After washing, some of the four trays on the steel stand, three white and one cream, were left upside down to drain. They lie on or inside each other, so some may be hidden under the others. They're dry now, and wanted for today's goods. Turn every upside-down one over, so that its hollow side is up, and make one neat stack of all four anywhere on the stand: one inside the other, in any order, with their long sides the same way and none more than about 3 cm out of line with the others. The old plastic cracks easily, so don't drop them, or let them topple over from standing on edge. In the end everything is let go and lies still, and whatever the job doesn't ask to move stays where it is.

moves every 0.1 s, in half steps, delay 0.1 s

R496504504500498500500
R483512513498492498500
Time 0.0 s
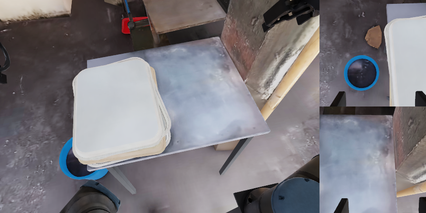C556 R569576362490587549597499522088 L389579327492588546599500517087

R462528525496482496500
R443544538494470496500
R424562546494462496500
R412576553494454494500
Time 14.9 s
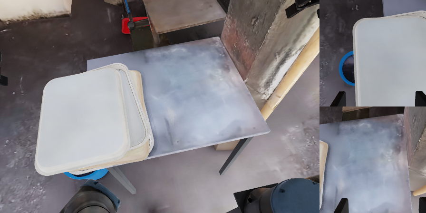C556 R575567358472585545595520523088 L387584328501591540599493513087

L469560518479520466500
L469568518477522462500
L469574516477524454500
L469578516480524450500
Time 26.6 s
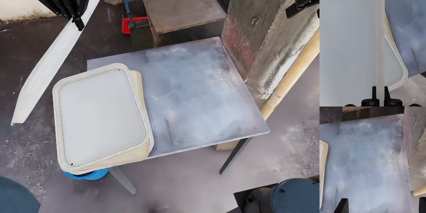C556 R575567358472585545595520523088 L443568361502600503598498478007

L541536539506556498493
L543538539504558498493
L547540540504560498493
L549542540506564498493
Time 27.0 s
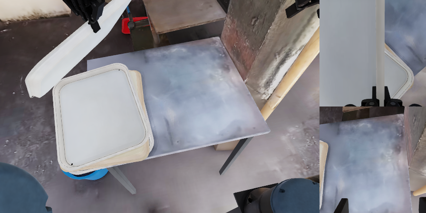C556 R575567358472585545595520523088 L451575370505600505581499441007

L553544540506566498493
L553546538506568498493
L557546539506568498493
L558548535508568499493
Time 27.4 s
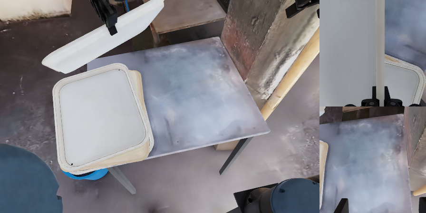C556 R575567358472585545595520523088 L459582376508600506554501416007

L560548533508570501493
L560550531510570501493
L564550529510570501493
L564550527510570501493
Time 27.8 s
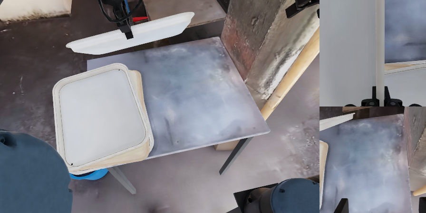C556 R575567358472585545595520523088 L471592383511599508507507400007

L564550523508568503493
L562550523510568503493
L563550519510566501493
L561548517510566501493
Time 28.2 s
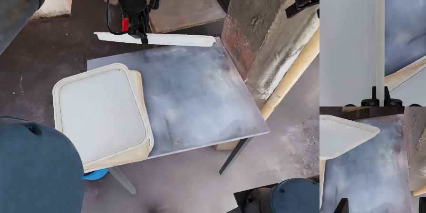C556 R575567358472585545595520523088 L481600387513599509469512406007

L561546513510562503493
L559544513510560503493
L558544508510558503493
L556540508510556501491
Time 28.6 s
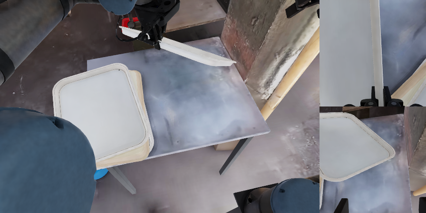C556 R575567358472585545595520523088 L491608390515598509435517426009

L554538504510552501490
L548536504510548501493
L544536501510544503493
L540532501508540503493
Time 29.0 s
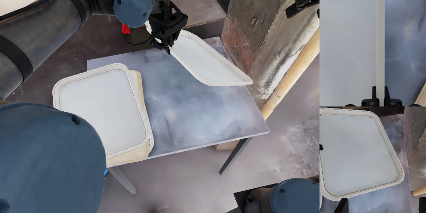C556 R575567358472585545595520523088 L501615391517598511413520455007

L538528501506536502493
L532524500506532500493
L528520500506526500493
L522516498504520500493
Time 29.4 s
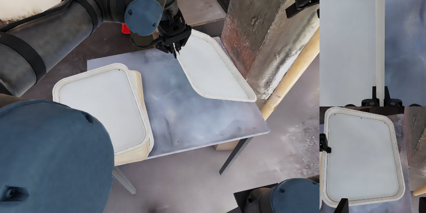C556 R575567358472585545595520523088 L507620391518598511405521475007

L518514497502514500493
L512508499502510500493
L508504499
L504502498
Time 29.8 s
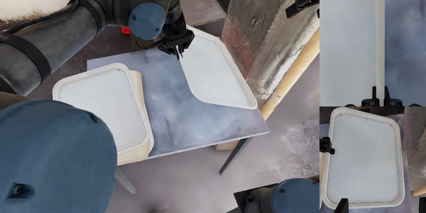C556 R575567358472585545595520523088 L509621391519598511404521482007

hold
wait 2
L498512500500500496493
L494522500501500492493
L488530501503500490493
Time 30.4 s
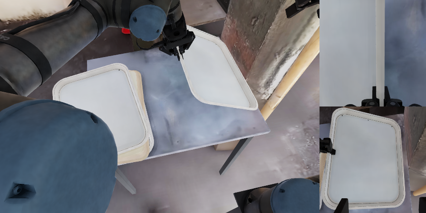C556 R575567358472585545595520523088 L509623391520597511404522482007

L486526501503500490493
L486526501503502490493
L486526501503502490493
L486526501503502490493
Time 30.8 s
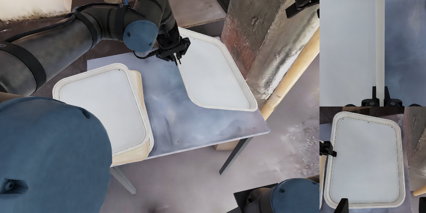C556 R575567358472585545595520523088 L507629391527595512406529484007

L490516501500500494493
L492516501500500494493
L492520501503500492493
L488530501503500490493
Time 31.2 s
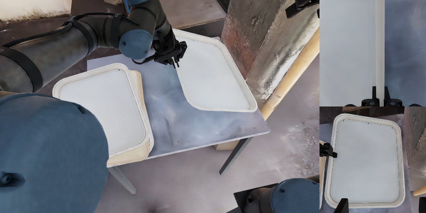C556 R575567358472585545595520523088 L505632391531594513407532484007

L488528501503500490493
L490526503503500490493
L490528501503500490493
L490528501501500490493
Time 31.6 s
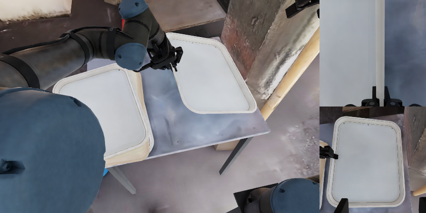C556 R575567358472585545595520523088 L504638391537592514409539485007

L492520501500500494493
L492520503500502494493
L494524502503502492493
L492532501501500490493
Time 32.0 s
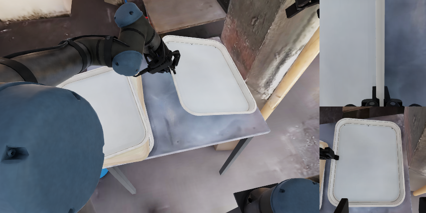C556 R575567358472585545595520523088 L502643391542590515411544486007

L492532501501500490493
L492532503501500492493
L492532501503502490493
L492532501503500490493
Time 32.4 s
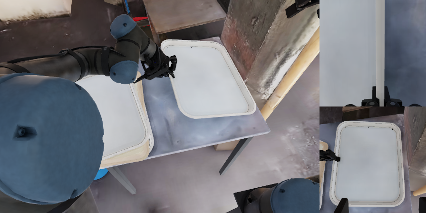C556 R575567358472585545595520523088 L501648392546587515413548487007

L494520502500500494493
L496520502500500494493
L496522504500500494493
L494532504503500490493
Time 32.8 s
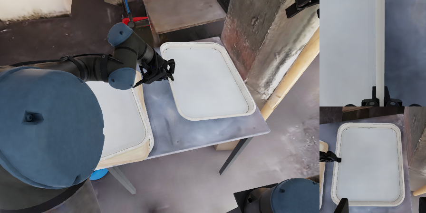C556 R575567358472585545595520523088 L500653392551585516416553487007

L492532503503500490493
L492532501503502490493
L494532502501502490493
L494532502501500492493
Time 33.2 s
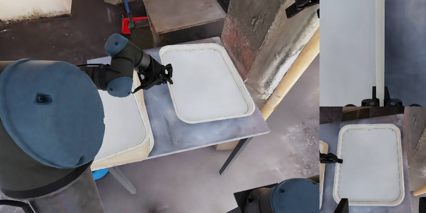C556 R575567358472585545595520523088 L499658392555582517419557489007

L496520502
L496520502502500496493
L498524502500500496493
L496524502
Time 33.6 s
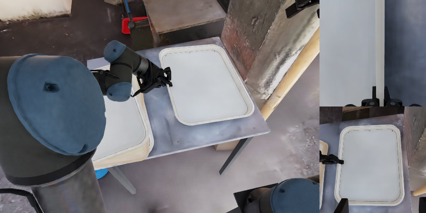C556 R575567358472585545595520523088 L499662392558579518421560489007

L498518502500500496493
L498514502
L498512502500500498518
L498504502500500500518
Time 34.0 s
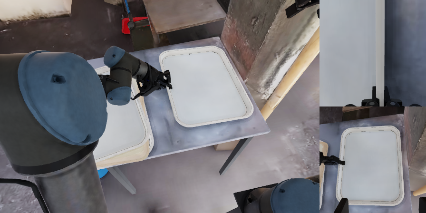C556 R575567358472585545595520523088 L499666392560578518422562490007

L498500502500500500518
L498500502500500500507
hold
hold
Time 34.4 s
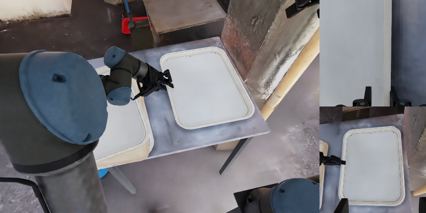C556 R575567358472585545595520523088 L499666393560578518422562490025

hold
hold
hold
hold
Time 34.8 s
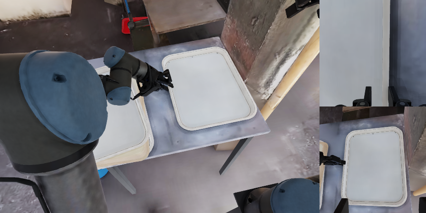C556 R575567358472585545595520523088 L498666393560578518422562490025

hold
L496500498
L492500497
L488500497
L488498497
L484490495
L483480493
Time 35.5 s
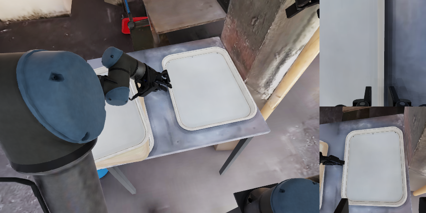C556 R575567358472585545595520523088 L496666392560578517422562489025

L473464490
L467454489
L455432484500500500519
L449414482500498500519
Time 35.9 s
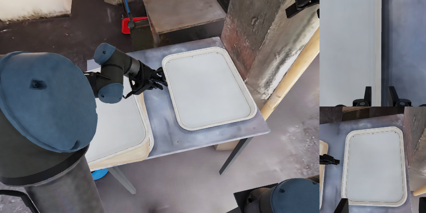C556 R575567358472585545595520523088 L491660391560578517422562489025

L434412473502496498518
L424424468502496496505
L415434463502494494500
L414434465502494494500
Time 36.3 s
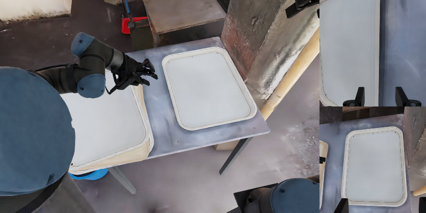C556 R575567358472585545595520523088 L479645386561577519423563488043

L414434465502494494500
L414434465502494494500
L415434463500494494500
L413436463500494496500
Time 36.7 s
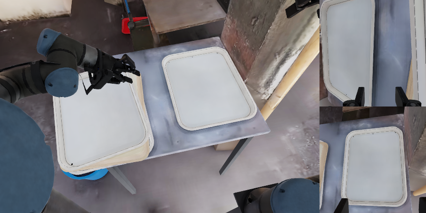C556 R575567358472585545595520523088 L463633380563574523427566486043

L415436463502494496500
L412434465504494496500
L414434465502494494500
L412434465502494494500
